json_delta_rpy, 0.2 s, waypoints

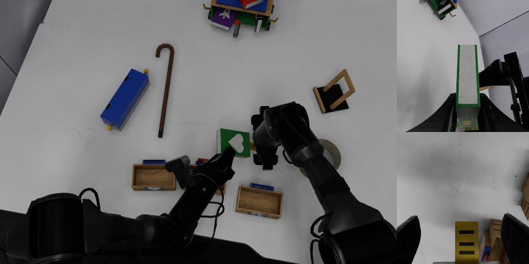R 361 -127 126, 14 8 -99, -97 -19 -15, 69. L 309 -49 161, 91 -36 -20, -2 -53 85, 18. Camera 30 -37 944, 38 7 -92, 19 -98 0

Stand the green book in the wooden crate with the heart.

{"right": {"position": {"x": -5.3, "y": 7.2, "z": 1.8}, "rotation": {"roll": 1.4, "pitch": 0.4, "yaw": 0.1}}, "left": {"position": {"x": 0.1, "y": -0.2, "z": 0.3}, "grip": 0.00}}
